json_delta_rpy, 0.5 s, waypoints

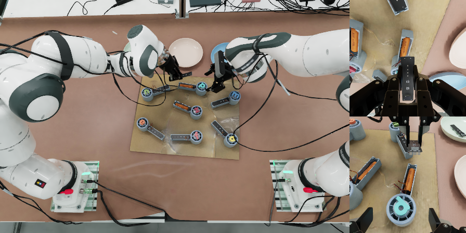R 449 -111 91, -1 66 -75, 100 -1 -2, 88. L 472 21 125, 0 -45 -89, 100 -1 0, 20. Camera -68 26 1037, 34 2 -94, -1 -100 -3

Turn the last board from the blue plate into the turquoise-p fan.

{"right": {"position": {"x": -2.0, "y": -4.0, "z": -2.0}, "rotation": {"roll": -3.0, "pitch": -1.2, "yaw": 0.9}}, "left": {"position": {"x": -2.0, "y": 0.0, "z": -34.0}, "rotation": {"roll": 27.0, "pitch": -0.2, "yaw": -10.8}, "grip": 0.00}}
